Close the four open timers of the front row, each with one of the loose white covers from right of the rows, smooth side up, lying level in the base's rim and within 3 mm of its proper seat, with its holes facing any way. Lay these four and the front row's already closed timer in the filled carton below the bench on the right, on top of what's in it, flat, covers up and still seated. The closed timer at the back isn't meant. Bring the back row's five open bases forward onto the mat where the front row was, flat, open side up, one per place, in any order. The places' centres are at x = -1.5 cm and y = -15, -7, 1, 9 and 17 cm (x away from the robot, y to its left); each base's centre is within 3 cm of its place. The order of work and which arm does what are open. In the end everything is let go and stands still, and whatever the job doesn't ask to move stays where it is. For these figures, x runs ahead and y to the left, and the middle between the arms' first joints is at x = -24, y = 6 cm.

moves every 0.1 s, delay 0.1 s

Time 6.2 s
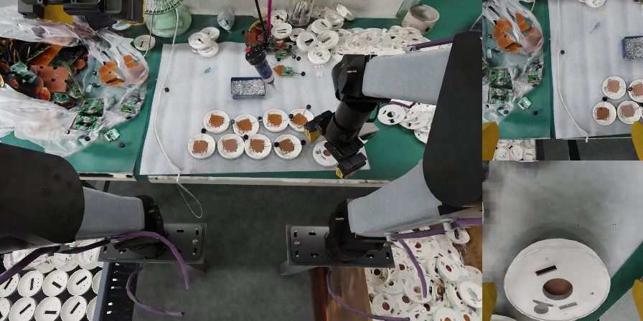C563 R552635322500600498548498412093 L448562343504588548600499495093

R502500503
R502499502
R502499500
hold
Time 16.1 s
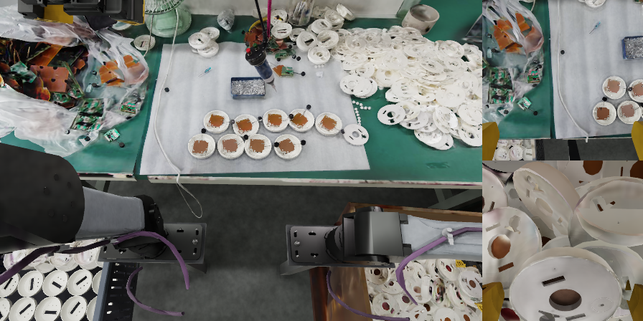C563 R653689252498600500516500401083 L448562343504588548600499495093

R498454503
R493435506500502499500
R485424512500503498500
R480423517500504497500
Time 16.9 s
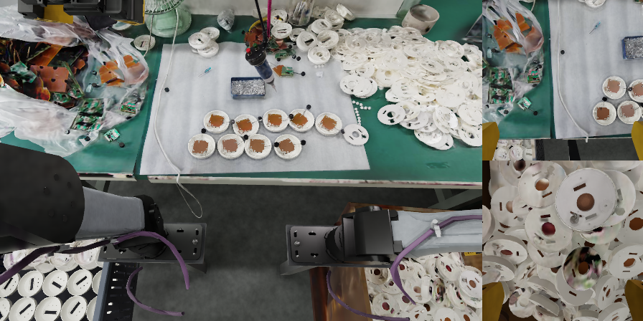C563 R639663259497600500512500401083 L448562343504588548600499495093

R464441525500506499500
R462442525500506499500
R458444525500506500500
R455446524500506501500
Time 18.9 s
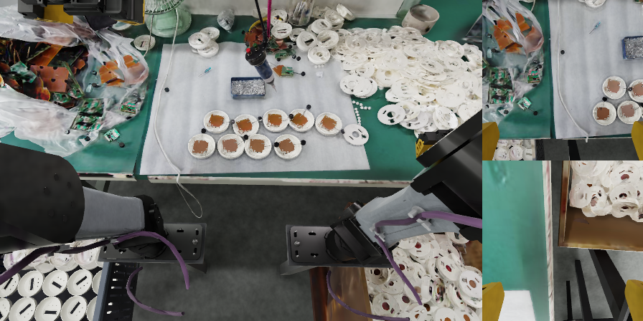C563 R595621304499600499501499400083 L448562343504588548600499495093

R477499523500504500500
R478500526500505500500
R480499525501504499500
R482497531502504498500
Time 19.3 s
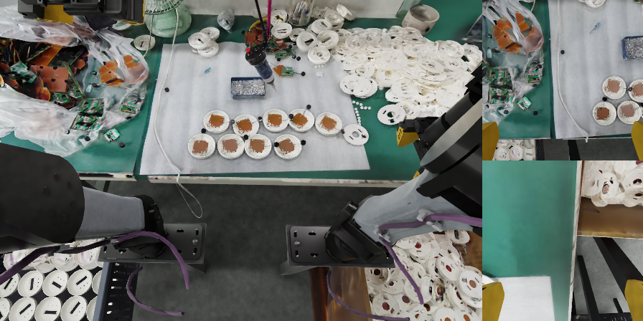C563 R587623312497600496503496400083 L448562343504588548600499495093

R485495536504505497500
R486495537504505497500
R484495540504504497500
R483495541504505497500
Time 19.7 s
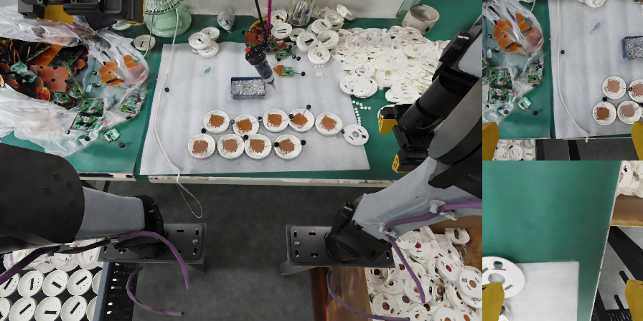C563 R582624321497600495502495400083 L448562343504588548600499495093

R483495541505505497500
R487494532505505497500
R489497525505505498500
R491499522504504498500
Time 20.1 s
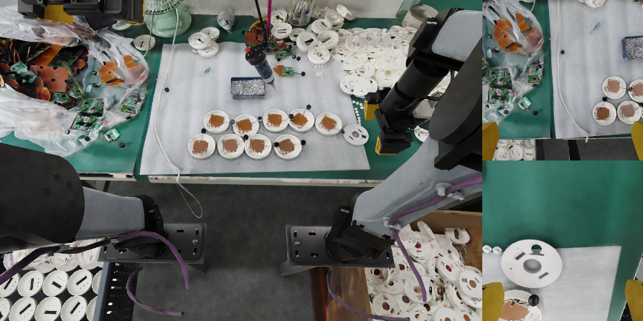C563 R577625331498600495500495400083 L448562343504588548600499495093

R490501522504503498500
R491500521504502498500
R493498518505502498500
R495496516505502498500
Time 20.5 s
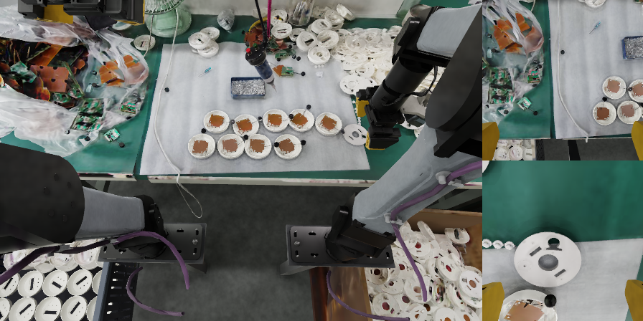C563 R574628335498600494499494400083 L448562343504588548600499495093

R497497512505501498500
R497498509504501499500
R498500507504501499500
R497502505504500499500
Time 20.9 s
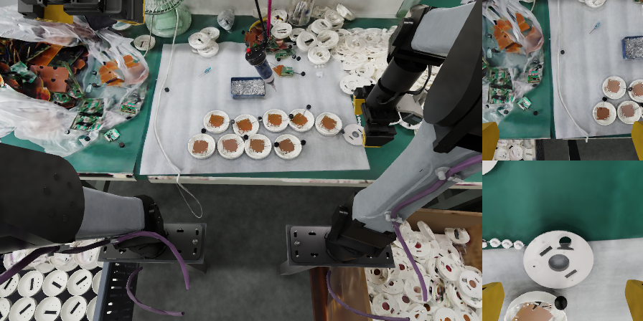C563 R574629337499600496498496400083 L448562343504588548600499495093

R497501504504500499500
R496500501
R495500499
R495499497
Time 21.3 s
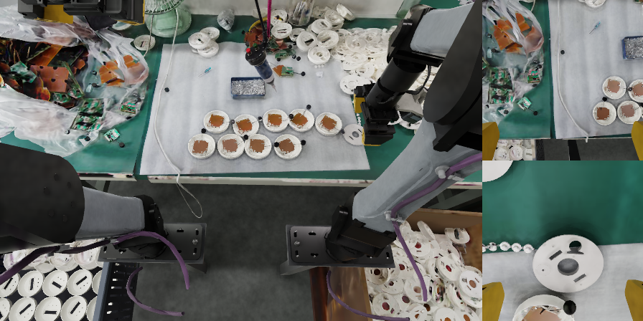C563 R574629338499600498498498400083 L448562343504588548600499495093

R495499497
R494499497
R495498498
R497496501
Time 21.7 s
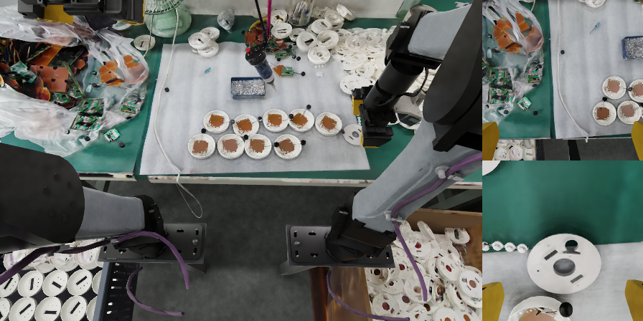C563 R573631337499600497498497400083 L448562343504588548600499495093

R500494502
R500494502
R500495501
R500497500
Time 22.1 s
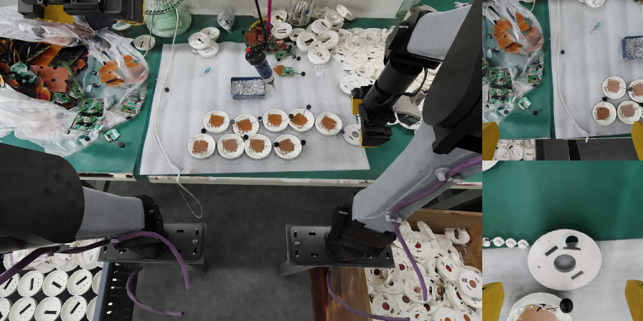C563 R573629338500600499498499400083 L448562343504588548600499495093

hold
hold
hold
R500507499
R501512499
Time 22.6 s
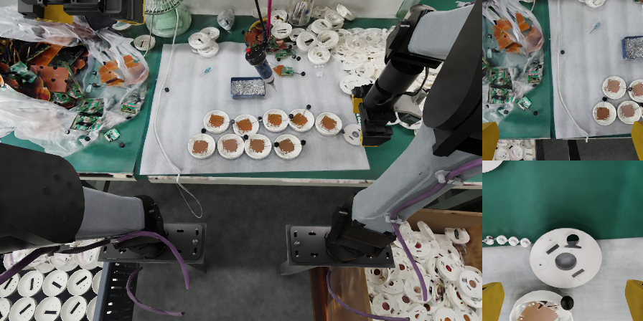C563 R573629338500600499498499400083 L448562343504588548600499495093

R501515499
R502514502
R502514502
R502515501
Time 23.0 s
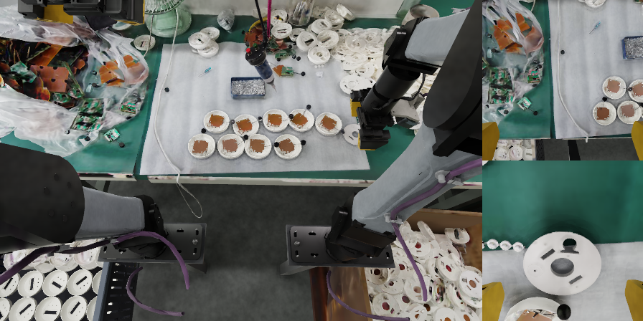C563 R573632337500600500498500400083 L448562343504588548600499495093

R502517500
R502518499498500502500
R502517499
R502514499
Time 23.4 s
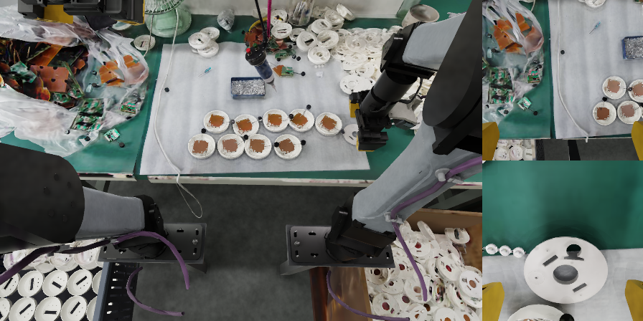C563 R573634338500600501498501400083 L448562343504588548600499495093

R502511499
R502509499
R502509498
R502509497
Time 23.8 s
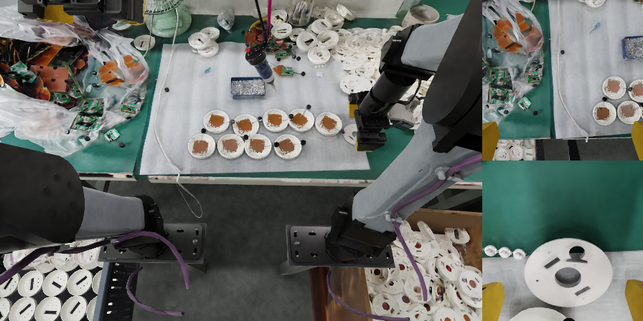C563 R573635338499600501498501400083 L448562343504588548600499495093

R502508498
R502504499
hold
hold
